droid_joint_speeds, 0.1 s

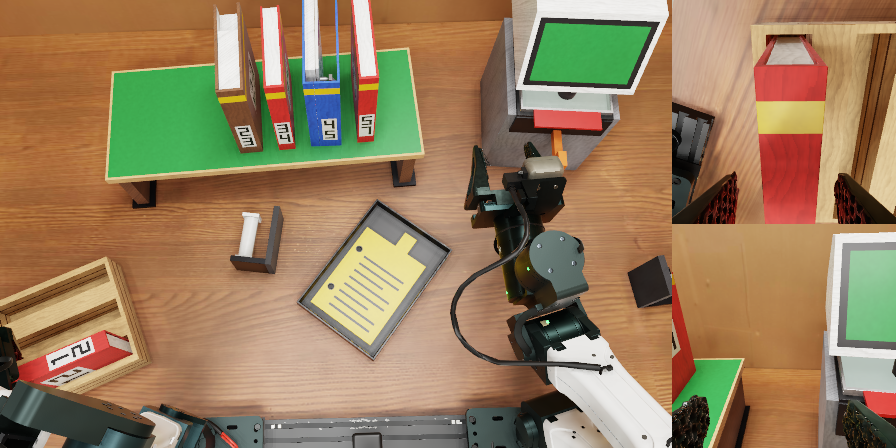R joints 16 60 17 42 13 0, 344 -193 253, 100 5 -1, 5 -100 1, 66. L joints 66 83 65 -73 0 -46, 95 465 151, 0 -1 -100, 93 37 0, 46. Camera 16 22 931, 34 1 -94, -3 -100 -2

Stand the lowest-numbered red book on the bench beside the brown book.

[0.00, 0.00, 0.00, 0.00, 0.00, 0.00, 0.32, 0.00, 0.01, -0.17, 0.16, -0.01, 0.00, 0.52]
